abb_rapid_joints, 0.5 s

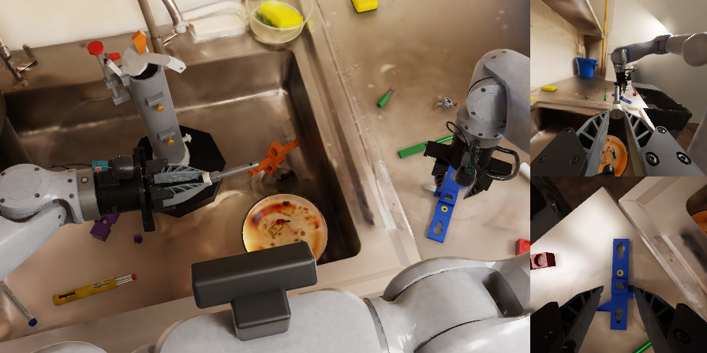R joints 67 -13 -88 -103 4 -42 74, 265 -401 203, -22 6 -97, 56 83 -7, 42. L joints 3 -14 23 -116 -78 -11 -46, 308 40 345, 2 -99 -13, -99 -4 15, 20. Camera -71 19 1115, 43 -9 -90, -21 -98 0
T_ROB_R: MoveAbsJ [66.5,-13.4,-87.8,-103.4,3.7,-42.1,73.5], vmax, fine, tool0;
T_ROB_R: g_MoveTo 42.3;
T_ROB_L: MoveAbsJ [2.8,-14.3,22.6,-115.5,-78.4,-11.3,-46.3], vmax, fine, tool0;
T_ROB_L: g_MoveTo 19.6;

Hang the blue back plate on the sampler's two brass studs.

T_ROB_R: MoveAbsJ [62.1,-13.5,-88.6,-104.1,-1.4,-40.7,66.3], vmax, fine, tool0;
T_ROB_R: g_MoveTo 42.6;
T_ROB_L: g_MoveTo 0.0;
